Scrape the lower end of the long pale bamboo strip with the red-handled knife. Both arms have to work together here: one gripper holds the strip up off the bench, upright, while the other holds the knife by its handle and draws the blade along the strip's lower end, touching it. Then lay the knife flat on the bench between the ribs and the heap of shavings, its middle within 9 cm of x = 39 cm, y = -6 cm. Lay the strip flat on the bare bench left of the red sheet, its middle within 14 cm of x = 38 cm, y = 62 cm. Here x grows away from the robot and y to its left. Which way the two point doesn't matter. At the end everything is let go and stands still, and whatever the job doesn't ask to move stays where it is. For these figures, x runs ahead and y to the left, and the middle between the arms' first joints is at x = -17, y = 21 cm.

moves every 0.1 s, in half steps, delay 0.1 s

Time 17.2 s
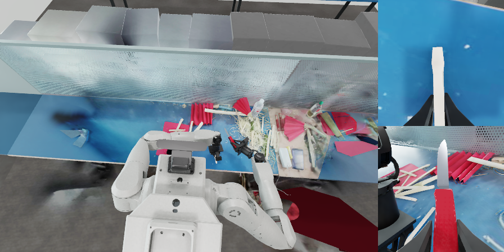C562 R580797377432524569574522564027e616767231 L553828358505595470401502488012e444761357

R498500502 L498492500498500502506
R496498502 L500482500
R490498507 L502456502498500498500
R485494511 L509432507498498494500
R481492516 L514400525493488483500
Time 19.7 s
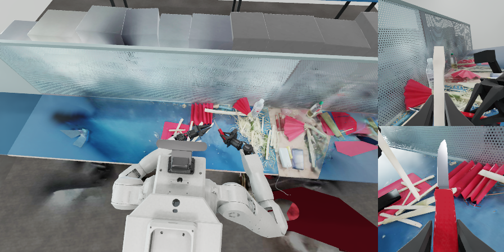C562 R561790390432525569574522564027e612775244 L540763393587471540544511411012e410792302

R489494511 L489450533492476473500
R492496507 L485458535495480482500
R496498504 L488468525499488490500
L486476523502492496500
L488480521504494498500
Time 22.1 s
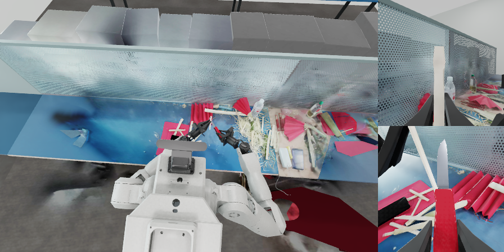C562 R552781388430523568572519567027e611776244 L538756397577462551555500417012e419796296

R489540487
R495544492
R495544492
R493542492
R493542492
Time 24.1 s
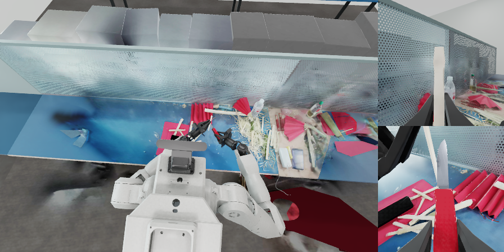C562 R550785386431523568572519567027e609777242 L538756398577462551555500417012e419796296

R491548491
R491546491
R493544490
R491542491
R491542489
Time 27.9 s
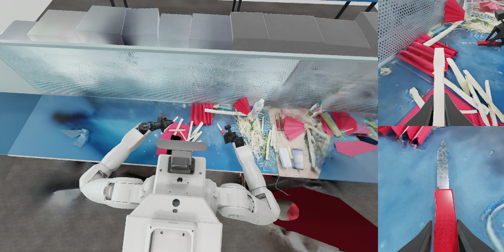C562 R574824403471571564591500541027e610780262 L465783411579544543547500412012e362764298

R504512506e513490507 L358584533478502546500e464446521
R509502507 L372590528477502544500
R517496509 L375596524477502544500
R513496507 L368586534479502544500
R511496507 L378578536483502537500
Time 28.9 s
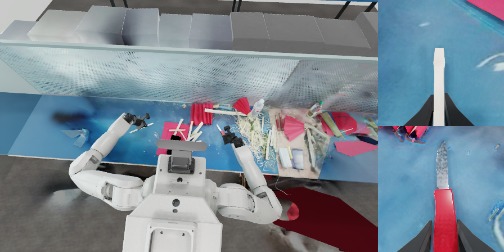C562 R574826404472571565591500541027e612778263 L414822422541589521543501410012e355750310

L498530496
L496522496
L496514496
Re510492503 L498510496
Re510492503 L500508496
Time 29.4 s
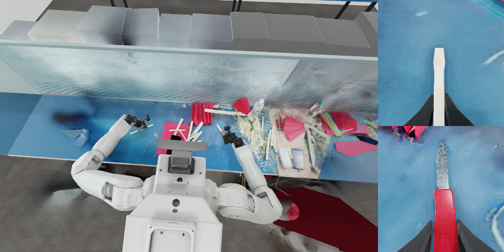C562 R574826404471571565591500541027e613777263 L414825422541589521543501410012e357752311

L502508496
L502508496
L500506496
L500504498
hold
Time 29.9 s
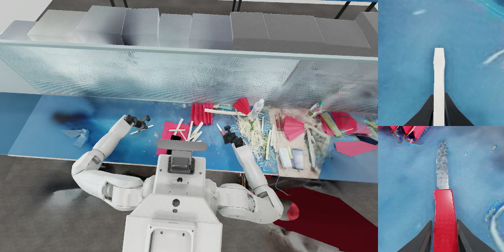C562 R574826404471571565591500541027e613777263 L414826421541589520543500410012e357752311

hold
hold
R498500500500500500519 L500500500500500500522
R500500500500500500519 L500498500500500500522
R500500500500500500514 L500498500500500500515
hold
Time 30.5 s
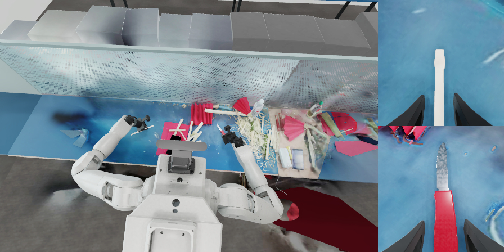C562 R574826404471571565591500541045e614776263 L414826421541589520543500410033e357752311

hold
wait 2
R500490498500500500505 L498490500
R502478496500500500505 L498478500
R507450483502500502513 L494450498502500498514
R512426475506500502511 L488428495504500494514
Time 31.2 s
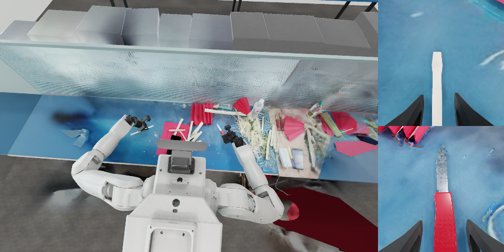C562 R575818404471569567592500540056e616774260 L416822420543588520542500409042e354749309

R515424459510500503515 L474412496507498489517
R516432449512500505510e539456437 L467414493509498487510
R510460453508498505509e534460447 L477442488505500490508
R507482463504498502500 L483470485502500494500
R503494482 L493490490
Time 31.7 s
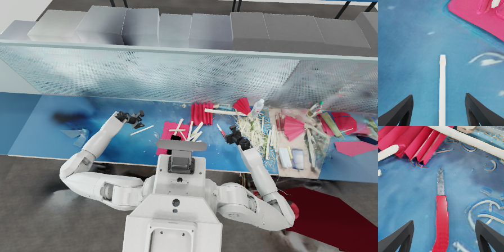C562 R579805396469562572591499540070e622768253 L409805420549583525544501410057e349742305

R497500492 L506498494
R494504494
R498504496
R498504496
R498504496
hold
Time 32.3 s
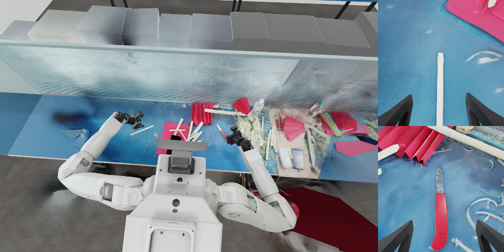C562 R579804396469562572592498540070e622767251 L410805419550583525544501410058e348741304

hold
hold
hold
hold
hold
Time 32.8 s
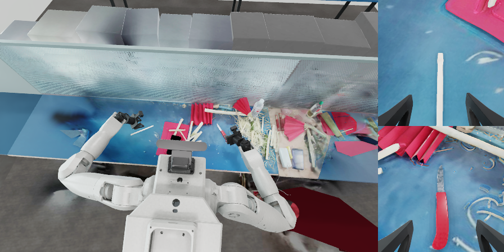C562 R579805395469562572592499540070e622767251 L410805419550583525544501410058e348741304

hold
hold
hold
hold
hold
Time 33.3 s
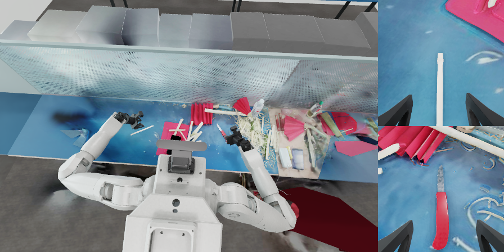C562 R579805395469562572592499540070e622767251 L410805419550583525544501410058e348741304

hold
hold
hold
hold
hold
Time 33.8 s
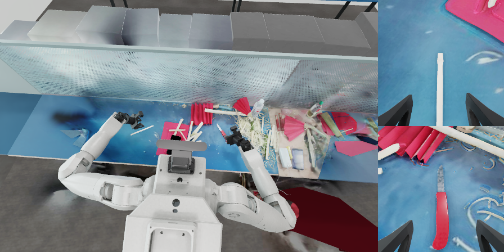C562 R579805395469562572592499540070e622767251 L410805419550583525544501410058e348741304

done
